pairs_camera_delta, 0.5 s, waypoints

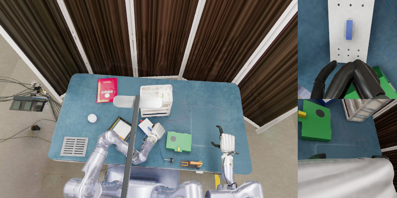R 401 220 1125, -49 -22 84, 21 -97 -13, 96, tips -20 76 136, -31 155 143, -31 74 86, -43 74 67, -58 71 57. L 46 239 1279, -4 51 86, 72 -58 38, 40, tips 22 93 122, 45 122 143, 34 77 77, 47 83 63, 62 81 51. Camera 1320, 1 -45 -89

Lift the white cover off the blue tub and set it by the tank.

R: grip=-1 | L: position x=-34 y=-37 z=+11 rotation rx=-6.6 ry=+7.6 rz=-9.6 grip=-8 thumb thumb_x=-1 thumb_y=+2 thumb_z=-2 index index_x=+0 index_y=-4 index_z=-1
